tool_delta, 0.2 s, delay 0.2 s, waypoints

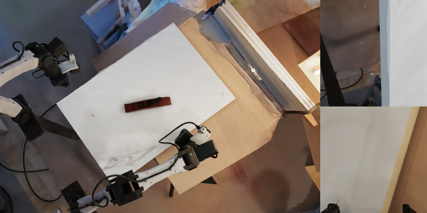R 110 1370 126, -3 82 58, 71 43 -57, 42. L -404 1356 337, 24 92 -31, 49 -39 -78, 0. Camera 1406, 0 98 18, 100 0 0

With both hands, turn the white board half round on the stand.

R488498508501500500501 L510492538497509513500
